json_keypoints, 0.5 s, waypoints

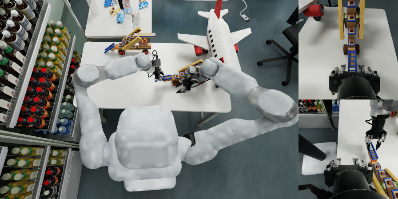R 369 -219 206, -2 46 -89, 99 -9 -7, 41. L 517 -157 83, 1 -50 -87, -100 -1 0, 46. Camera -27 -25 1216, 32 -1 -95, -6 -100 -1
{"right": {"points": [371.9, -274.6, 312.2, 338.5, -216.2, 208.2, 399.5, -221.6, 203.7]}, "left": {"points": [516.6, -97.1, 186.8, 484.1, -157.5, 82.9, 550.3, -156.8, 82.9]}}

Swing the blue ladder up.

{"right": {"points": [371.8, -274.6, 312.1, 338.3, -216.1, 208.2, 399.7, -221.6, 203.7]}, "left": {"points": [516.9, -97.2, 186.9, 496.6, -157.4, 83.0, 538.8, -157.0, 83.1]}}
